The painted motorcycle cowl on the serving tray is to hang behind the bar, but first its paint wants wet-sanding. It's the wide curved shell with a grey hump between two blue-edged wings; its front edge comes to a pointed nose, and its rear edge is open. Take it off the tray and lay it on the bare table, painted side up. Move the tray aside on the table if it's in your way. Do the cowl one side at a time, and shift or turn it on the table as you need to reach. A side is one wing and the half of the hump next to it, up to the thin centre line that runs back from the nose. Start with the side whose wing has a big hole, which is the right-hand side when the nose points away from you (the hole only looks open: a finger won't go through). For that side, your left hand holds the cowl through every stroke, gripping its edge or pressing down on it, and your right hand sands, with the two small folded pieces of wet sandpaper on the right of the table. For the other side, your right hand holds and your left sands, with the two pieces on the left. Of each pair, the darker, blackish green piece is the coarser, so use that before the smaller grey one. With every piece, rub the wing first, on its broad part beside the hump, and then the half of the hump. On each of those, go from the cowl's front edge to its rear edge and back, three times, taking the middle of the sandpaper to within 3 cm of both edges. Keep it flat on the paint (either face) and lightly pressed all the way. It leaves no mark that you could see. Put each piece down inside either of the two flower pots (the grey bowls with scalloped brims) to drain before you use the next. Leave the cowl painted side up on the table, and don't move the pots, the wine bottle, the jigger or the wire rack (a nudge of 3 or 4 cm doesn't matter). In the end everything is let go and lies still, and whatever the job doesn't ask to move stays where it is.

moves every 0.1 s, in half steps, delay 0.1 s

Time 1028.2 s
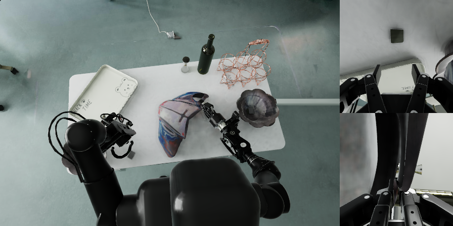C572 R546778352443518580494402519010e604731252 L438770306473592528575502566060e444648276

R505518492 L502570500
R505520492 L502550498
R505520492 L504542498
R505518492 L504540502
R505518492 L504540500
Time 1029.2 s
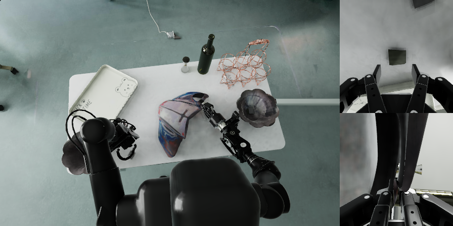C572 R546778352443518580494402519010e604731252 L438789306473592527575502566060e445666283

R505520492 L502512502
R505518492 L504512502
R505518492 L504514504
R505520492 L504512502
R505520492 L504506502500500498460
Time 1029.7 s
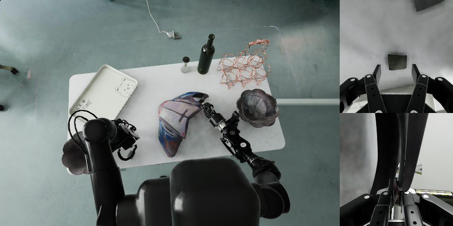C572 R546778352443518580494402519010e604731252 L438792306473592527575502566060e445669283

R505518492 L504502502502500498460
R505518492 L502502504502500500460
R505520492 L502502500500500500471
R505520492 L504504498498500498482
R505518492 L504504496
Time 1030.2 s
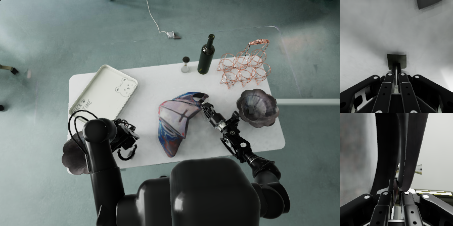C572 R546778352443518580494402519010e604731252 L438792307473592528575502566002e445670283

R505518492 L504504496
R505520492 L504504496
R505520492 L504504496
R505518492 L504504496
R505518492 L504504496
R505520492 L504504496
R505520492 L504504496
R505518492 L504504496
R505518492 L504504496
R505520492 L504504496
R505520492 L504504496
R505518492 L504504496
R505518492 L504504496
R505520492 L504504496
R505520492 L504504496
R505518492 L504504496
R505518492 L504490496500500500540
R505520492 L504476496500500500540
R505520492 L502456502500500500540
